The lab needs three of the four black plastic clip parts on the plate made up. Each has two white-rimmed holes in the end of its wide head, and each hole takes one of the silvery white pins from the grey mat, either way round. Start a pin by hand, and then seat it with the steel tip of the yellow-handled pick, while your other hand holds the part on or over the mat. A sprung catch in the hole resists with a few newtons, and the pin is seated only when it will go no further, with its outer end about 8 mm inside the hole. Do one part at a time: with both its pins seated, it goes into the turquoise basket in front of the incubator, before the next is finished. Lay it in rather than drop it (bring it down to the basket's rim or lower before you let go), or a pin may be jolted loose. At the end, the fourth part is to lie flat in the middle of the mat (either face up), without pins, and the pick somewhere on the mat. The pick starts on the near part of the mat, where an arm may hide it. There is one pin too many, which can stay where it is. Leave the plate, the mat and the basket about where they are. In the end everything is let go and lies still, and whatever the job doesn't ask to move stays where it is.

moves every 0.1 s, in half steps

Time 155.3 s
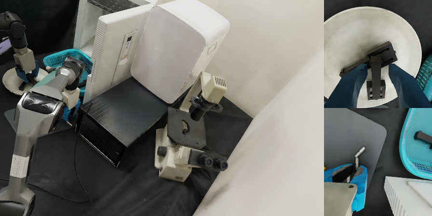C541 R467716434496599510546493589016 L414710473509598517545481587034

R502504500498498500495 L502500500500500500495
R502502500498500500494 L500500500500500500492
R504502501498500500495 L500500498498500500492
R504502501500500500495 L499500496498500500492
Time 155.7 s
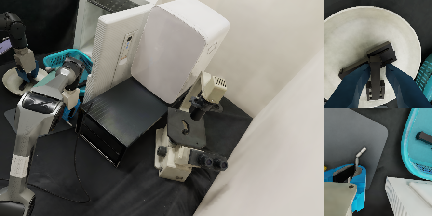C541 R467717433496599509545494589008 L414711474509598517545481587024

R505500503500500500495 L499498496498500500492
R505500503500500498495 L499498496498500500492
R505500503500500500495 L499496496500500500492
R505500503500500500495 L499496496500500500493
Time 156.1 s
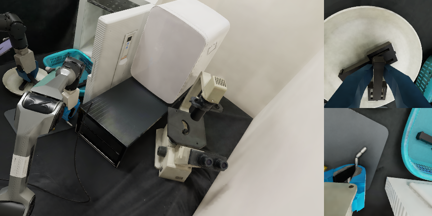C541 R467717433496599509545494589006 L414711474509598517545481588015

R505500503500500500506 L499494496500500500494
R505500503 L500494498500500500495
R505500503 L498494498500500500495
R505500503 L498494498500500500506
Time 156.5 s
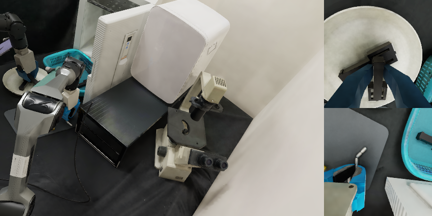C541 R467717433495599509545494589007 L414711474509598517545481588015

R505500503 L499494496
R505500503 L499472496502500498500
R505500503 L499450496505500495500
R503478504504502497500 L505436452499496484500
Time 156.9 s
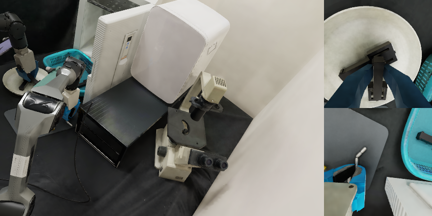C541 R467717433495599509545494589007 L414710473510598518544480587015

R502458502507502497500 L511426408491490473500
R486426503514484479500 L515442377472478459500
R471400499519464460500 L519466364454468452500
R459398500526444444500 L520482368446458443500
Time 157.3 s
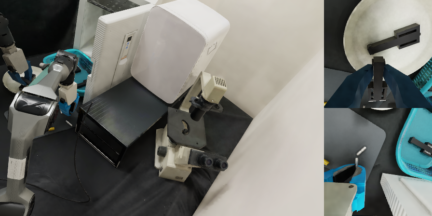C541 R466707434507598516533482593007 L415704456528596505530486594015

R453412499533430439500 L524482379450450438500
R458424502541422439500 L529478387454444438500
R462426505546418442500 L532474390456442439500
R451422509544424453500 L534478388462450448500
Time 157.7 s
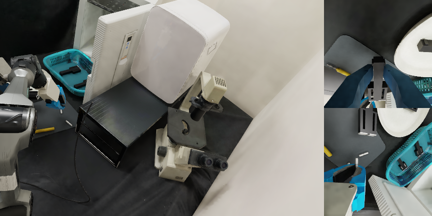C541 R460696433524587542485461591007 L417705436555583495498507600015

R437416510540430464500 L533484384470458459500
R438446508526454479500 L525496420483476473500
R445480502514474489500 L520506455491488483500
R465498498507490497500 L516498487498496488500
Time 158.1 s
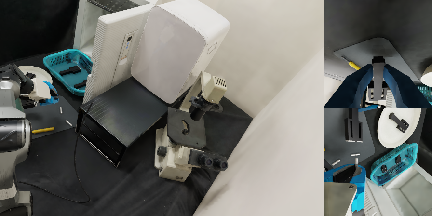C541 R452690435522578558459453578007 L419708424565576496484519597015

R481500495 L513486495502500491500
R489496498 L513478495502502491500
R491494498 L511478494501502494500
R491494498 L511478492501502494500
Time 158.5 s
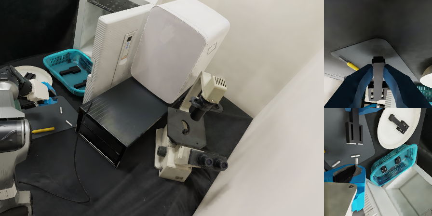C541 R452691434522578559459453578007 L420709425565576497484518597015

R489494498 L511478492501502494500
R489492498 L511478492501502494500
R491492498 L509478492499502494500
R491492498 L509478492499502494500
R491492498 L509478492499502494500
R491492498 L508480490499502494500
R491492498 L508478490499502494500
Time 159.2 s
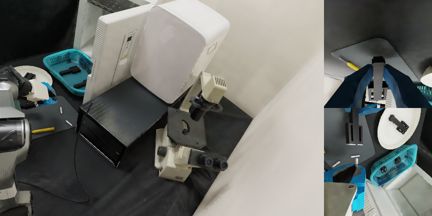C541 R452691434522578559459453578007 L420709425566575497484518597015

R491492498 L509478492499502494500
R494494499 L509478492499502494500
R496496501 L509478492499502494500
L509478492499502494500
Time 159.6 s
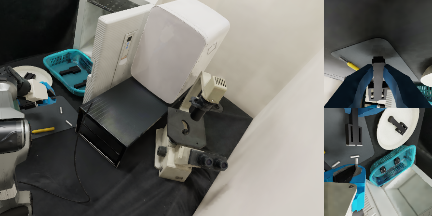C541 R451690434522577560458452577007 L420709425566575497484518597015

L509478492499502494500
L509480492499502494500
L507484495
L506488497
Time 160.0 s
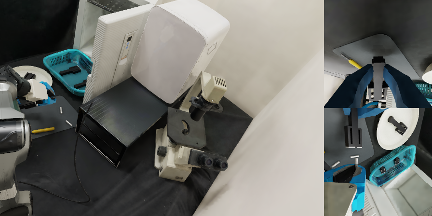C541 R451690434522577560458452577007 L421707424567574497484518597015

L504492499
L504492499
L504492499
L504492499
R490508502498498498500 L504492499
R480514504496496499500 L504492499
R480514504 L504494499
R480516502496496499500 L504494499
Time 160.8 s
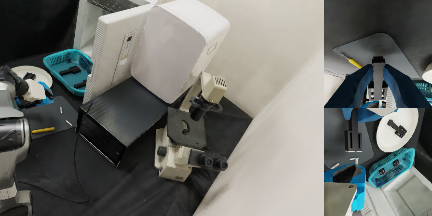C541 R448691434521578560456453577007 L421707424567574497484519597015

R480514500496496499500 L502494500
R478514500496496499500 L502496500
R482514499496496499500 L502496500
R484512499 L502496500
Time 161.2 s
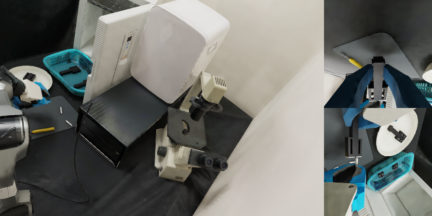C541 R445693434520578559454454576007 L421707424567574497484519597015

R485512499496498499500 L502496500
R485512499496496499500 L502496500
R485512499 L502496500
R490510500 L502496500
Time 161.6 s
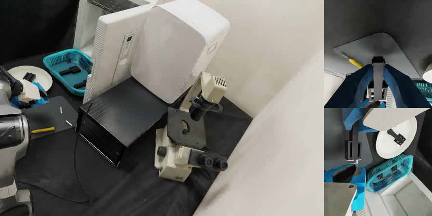C541 R443693434519578559452455575007 L421707424567574496485519597015

R494510499 L502496500
R498508500
R500506500
R500506500
R500506500
R500508500
R500508500
R500506500
R500506500
R500508500
R500508498
R502508498
R497506496
R493504497498498500500
